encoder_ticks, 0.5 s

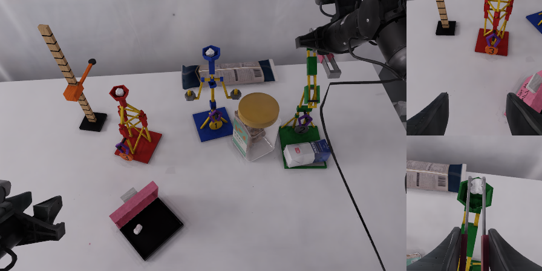R joints 9 115 -116 2 57 -2, 540 -254 254, 63 5 -77, 9 -100 0, 23. L joints 29 44 -29 -49 49 62, 233 293 213, 78 -15 -61, -19 -98 0, 47. Camera 3 5 707, 58 1 -82, -4 -100 -4
2145,3359,729,2066,2692,2022,23,2383,2543,1714,1488,2608,2752,47

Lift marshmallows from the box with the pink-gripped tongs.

2148,3361,732,2064,2697,2027,21,2383,2543,1714,1488,2608,2752,48
